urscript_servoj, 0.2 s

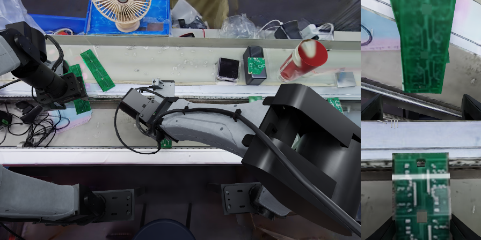R joints 54 108 58 -23 26 53, 277 30 125, 51 -4 -86, -5 -100 1, 44. L joints 14 102 67 -54 1 -6, 304 306 162, 2 -1 -100, 34 -94 1, 70. Camera 65 10 684, 30 -5 -95, -5 -100 3
servoj([0.9475, 1.8920, 1.0185, -0.4000, 0.4557, 0.9323]) # right
rq_move(141) # right
servoj([0.2439, 1.7803, 1.1613, -0.9350, 0.0105, -0.1003]) # left
rq_move(73) # left

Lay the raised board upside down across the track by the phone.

servoj([0.9458, 1.9048, 1.0218, -0.3945, 0.4497, 0.9324]) # right
rq_move(159) # right
servoj([0.2396, 1.8036, 1.1137, -0.8654, 0.0106, -0.0959]) # left
rq_move(71) # left
